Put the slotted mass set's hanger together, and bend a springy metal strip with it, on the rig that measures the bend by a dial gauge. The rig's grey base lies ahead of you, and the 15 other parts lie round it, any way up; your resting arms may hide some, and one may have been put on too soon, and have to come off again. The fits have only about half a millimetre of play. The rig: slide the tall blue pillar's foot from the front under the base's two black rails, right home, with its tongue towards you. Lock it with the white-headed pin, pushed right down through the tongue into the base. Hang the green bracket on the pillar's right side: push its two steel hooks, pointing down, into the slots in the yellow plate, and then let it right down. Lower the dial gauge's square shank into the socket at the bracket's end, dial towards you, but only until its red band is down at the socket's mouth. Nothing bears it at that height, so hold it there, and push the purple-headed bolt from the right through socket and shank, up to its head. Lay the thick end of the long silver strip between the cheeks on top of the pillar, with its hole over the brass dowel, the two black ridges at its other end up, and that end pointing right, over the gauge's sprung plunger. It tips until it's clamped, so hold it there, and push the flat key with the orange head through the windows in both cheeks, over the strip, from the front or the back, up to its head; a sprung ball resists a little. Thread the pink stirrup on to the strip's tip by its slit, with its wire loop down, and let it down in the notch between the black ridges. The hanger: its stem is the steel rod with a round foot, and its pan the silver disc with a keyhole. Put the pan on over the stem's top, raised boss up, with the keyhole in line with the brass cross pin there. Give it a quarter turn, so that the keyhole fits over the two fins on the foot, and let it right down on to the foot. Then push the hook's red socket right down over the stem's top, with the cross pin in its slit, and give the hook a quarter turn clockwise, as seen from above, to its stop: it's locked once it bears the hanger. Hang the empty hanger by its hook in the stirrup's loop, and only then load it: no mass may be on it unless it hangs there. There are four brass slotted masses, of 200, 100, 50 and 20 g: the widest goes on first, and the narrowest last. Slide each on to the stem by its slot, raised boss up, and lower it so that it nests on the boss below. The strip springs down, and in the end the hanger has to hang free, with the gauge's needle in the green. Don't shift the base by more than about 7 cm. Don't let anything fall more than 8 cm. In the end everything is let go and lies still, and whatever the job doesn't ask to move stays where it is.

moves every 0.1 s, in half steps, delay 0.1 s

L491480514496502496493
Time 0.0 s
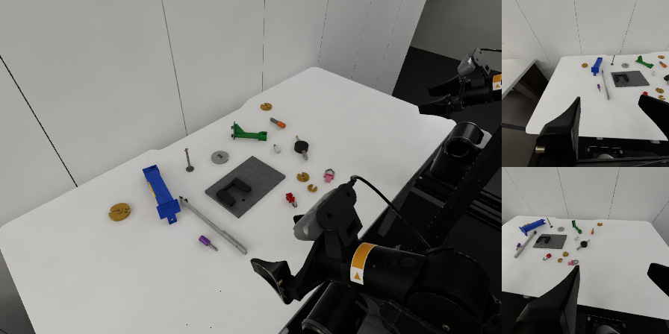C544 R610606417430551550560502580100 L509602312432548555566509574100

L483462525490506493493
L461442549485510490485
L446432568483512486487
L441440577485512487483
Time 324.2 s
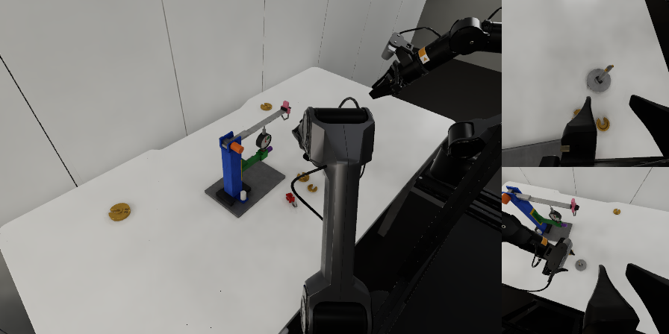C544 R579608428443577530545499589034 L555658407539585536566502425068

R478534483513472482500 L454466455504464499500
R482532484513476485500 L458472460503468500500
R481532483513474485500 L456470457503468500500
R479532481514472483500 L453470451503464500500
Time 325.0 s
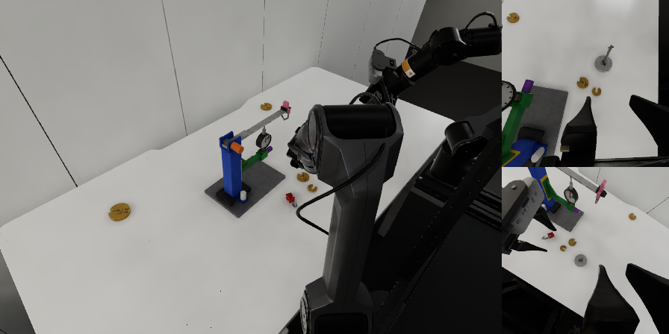C544 R573616423448582525517481597034 L543645392525582551588503452068

R478526483513472485500 L454472452501468501500
R473528481514470483500 L451470447501466501500
R476520484513474488500 L456474454501470501500
R472520482514472486500 L456472454503468500500
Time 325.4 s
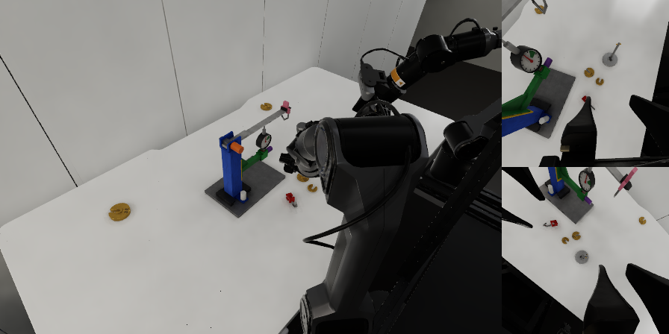C544 R569621420453585523500474597034 L536639384517581556595503468068

R469522480516468485500 L453468448503466500500
R476518484514474489500 L463478461503474500500
R475520483516472488500 L460476461503472500500
R471524478516468485500 L456472454503470500500
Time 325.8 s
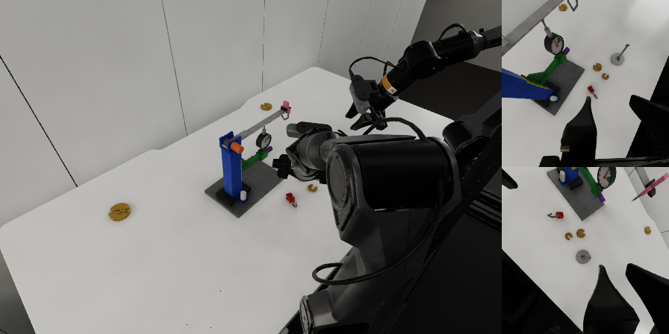C544 R566624417456587522484468593034 L530633378509580559599502483068

R466528477517464483500 L449464444503462500500
R469528477519464482500 L449462438501462499500
R476520484514472486500 L461476451499470499500
R476518484514474486500 L461476451499470499500
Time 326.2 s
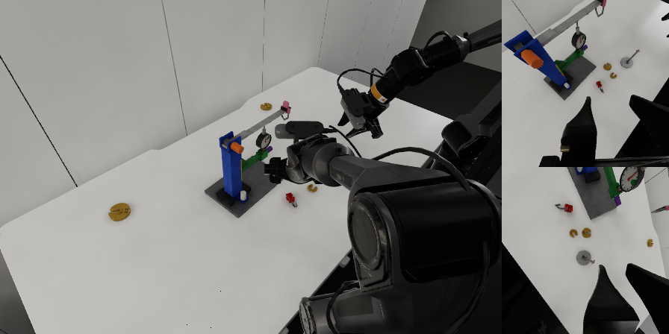C544 R561629413460589522464463586034 L523625370497578562600502503068

R475522483514472486500 L457472447500468500500
R479520484514474486500 L460476453500472500500
R481522483513472485500 L458474451500470500500
R478524483514470483500 L454472447501468499500
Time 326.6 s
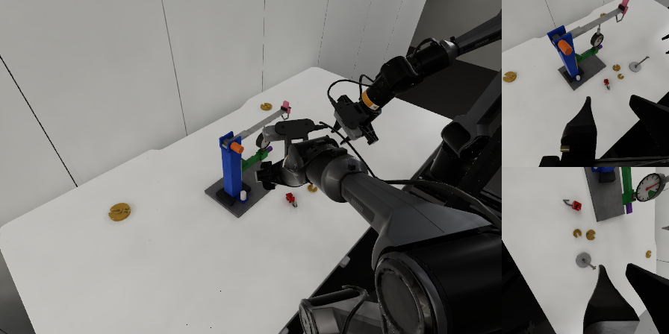C544 R557632410463590522450461578034 L516619363487577562598501520068

R482520484513474485500 L460476453501470499500
R482522484516474485500 L458474451500470500500
R481524483517472483500 L456470448501468499500
R483522486516476485500 L460470455501472499500
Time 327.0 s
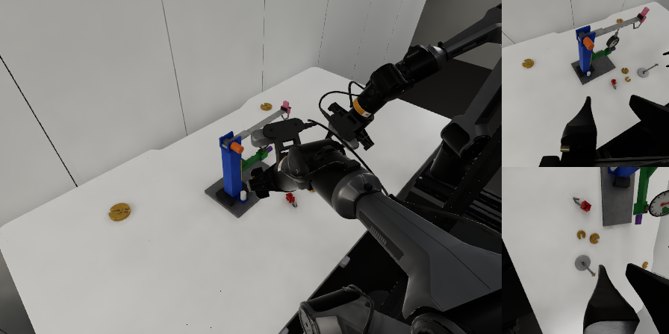C544 R553635407467591523437460566034 L509614354476577559593500537068

R483522486514474483500 L460466455503470500500
R480524485516472482500 L458460451501468499500
R485522487514474483500 L463466458501472499500
R482524484517472483500 L461466457503472500500
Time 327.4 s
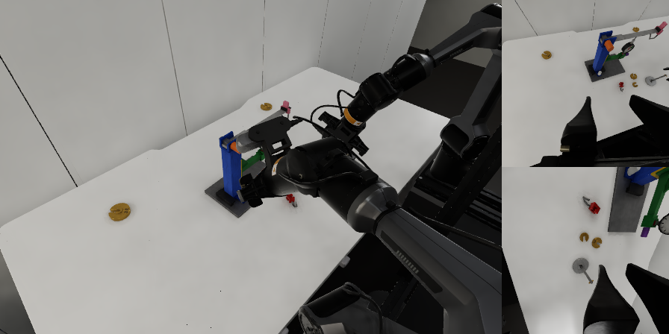C544 R550639404470592524425462554034 L503607346467576556585498553068

R479526481519468482500 L460464455503472500500
R474530478520464478500 L471474470503480500500
R474532478522460476500 L488488487500490500500
R474532478522460476500 L496498499
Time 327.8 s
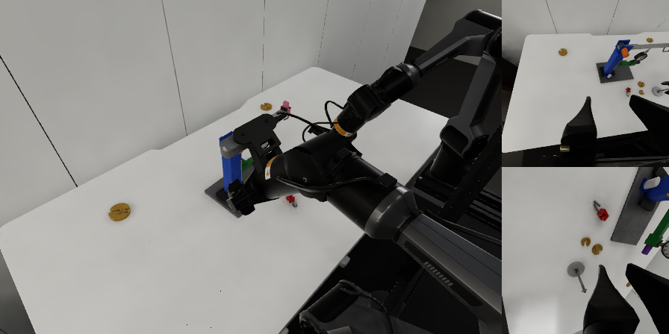C544 R544643400474593527413466535034 L498603341461576552577497563068

R474532478522460476500
R474530478522462476500 L496498504
R474530478523462478500 L496498504
R474530478523462478500 L497498503
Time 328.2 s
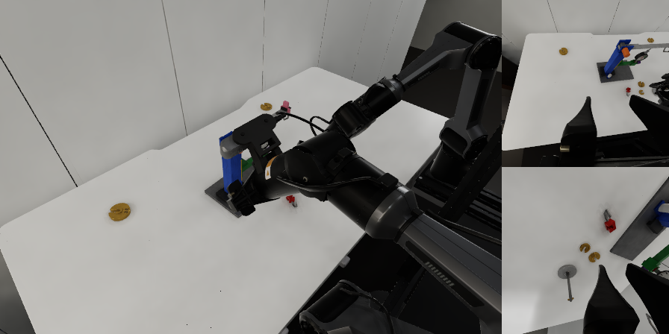C544 R539648396478593531404474512034 L498603340461576552577497564068

R474530478523460478500
R474530478522460476500
R474530478522460476500
R475530480522462476500
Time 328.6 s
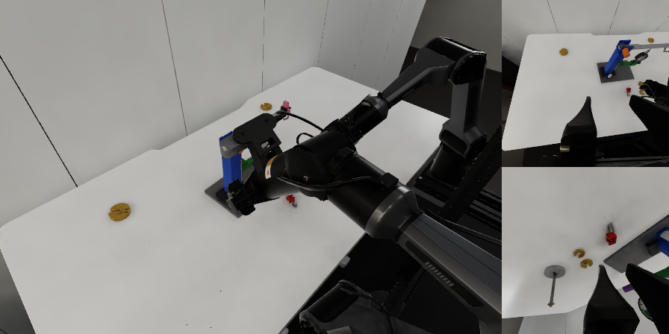C544 R533653391481592536402484488034 L498603340460576552577497564068

R476528481522464479500
R486520488517474483500
R492520494513480488500
R494520500510486490500
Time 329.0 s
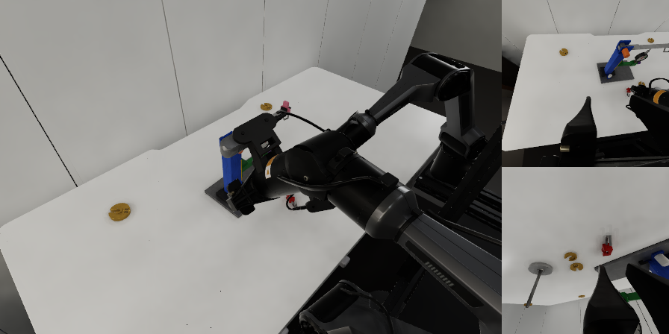C544 R529658388483590539404494472034 L498603341460576552577497564068

R494520500509488492500
R496520499510490493500
R497512500509492495500
R500512503506494497500
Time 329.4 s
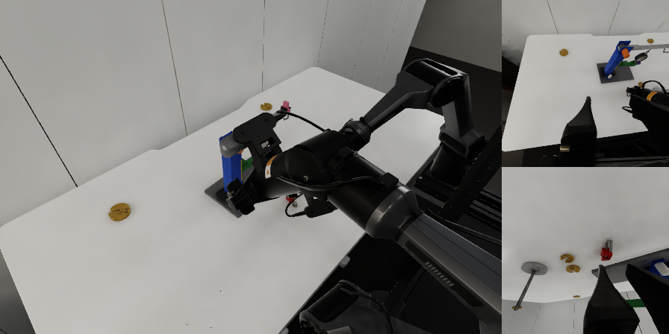C544 R528661388483590541406498467034 L498603341460576552577497564068

R501514507504498496500
R503516509
R501518510
R501512507
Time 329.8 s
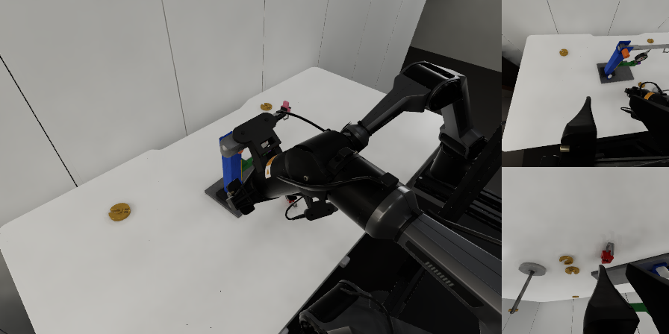C544 R528663388484590542406499466034 L498603341460576552577497564068

R501506507
R501504507
R501504507
R503502506
R503504506
R501504504
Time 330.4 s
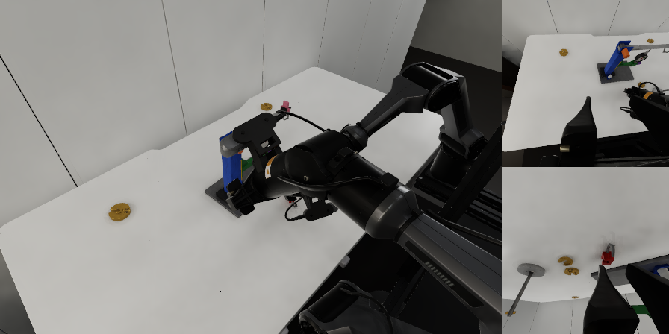C544 R528663388484589542406499466034 L498603341460576552577497564068

R503504503
R503502503
hold
hold
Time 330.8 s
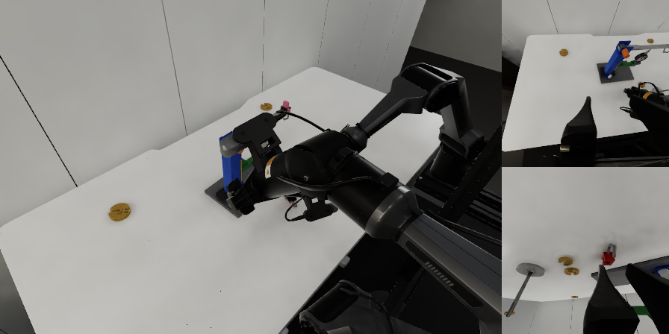C544 R528664389484589542406500465034 L498603341460576552577497564068

R500512508
R497522514
R497528517
R497528514500502500500
R497524508
R498520507
